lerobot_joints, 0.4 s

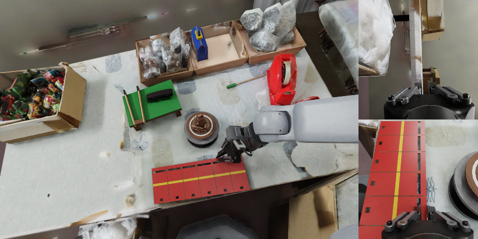R joints -135 -29 69 116 55 -19 -25, 346 -146 22, 8 48 -87, 99 -15 1, 12. L joints 125 -73 -22 -98 -104 -9 58, 168 234 3, 100 -6 -1, 1 0 100, 12. Camera 137 -56 851, 45 0 -89, -27 -95 -14
{"right_j1.pos": -135.3, "right_j2.pos": -29.1, "right_j3.pos": 68.6, "right_j4.pos": 115.7, "right_j5.pos": 54.6, "right_j6.pos": -19.1, "right_j7.pos": -25.2, "right_grip.pos": 13, "left_j1.pos": 125.2, "left_j2.pos": -72.5, "left_j3.pos": -21.9, "left_j4.pos": -98.0, "left_j5.pos": -103.7, "left_j6.pos": -9.2, "left_j7.pos": 57.6, "left_grip.pos": 13}

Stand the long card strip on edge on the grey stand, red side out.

{"right_j1.pos": -143.1, "right_j2.pos": -40.6, "right_j3.pos": 77.3, "right_j4.pos": 119.4, "right_j5.pos": 69.6, "right_j6.pos": -26.6, "right_j7.pos": -7.7, "right_grip.pos": 0, "left_j1.pos": 125.2, "left_j2.pos": -72.5, "left_j3.pos": -21.9, "left_j4.pos": -98.0, "left_j5.pos": -103.7, "left_j6.pos": -9.2, "left_j7.pos": 57.6, "left_grip.pos": 12}
